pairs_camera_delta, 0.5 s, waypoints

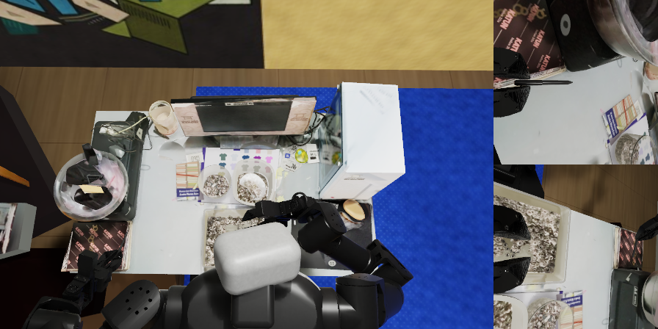R -4 202 1193, -68 31 67, -11 -94 32, 23. L -452 311 1235, 18 -33 93, 95 29 -9, 8. Camera 1381, 0 -32 -95

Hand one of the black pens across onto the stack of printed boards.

R: position x=+0 y=+0 z=+0 rotation rx=+0.0 ry=+0.0 rz=+0.0 grip=+1 | L: position x=-62 y=+17 z=+36 rotation rx=+0.6 ry=-2.3 rz=-8.4 grip=-8
